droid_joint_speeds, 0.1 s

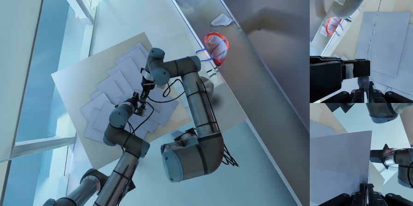R joints 75 -86 95 -60 -66 -63, 390 -139 292, -44 54 -71, -45 55 70, 9. L joints 33 -92 112 -136 -87 -96, 424 -111 269, 27 -33 -91, -58 70 -42, 9. Camera 244 -137 1286, 11 -6 -99, -49 -87 0

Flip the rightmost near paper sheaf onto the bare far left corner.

[0.36, -0.03, -0.10, -0.50, -0.24, 0.36, 1.00, 0.12, -0.06, 0.44, -1.01, 0.12, -0.02, 1.00]
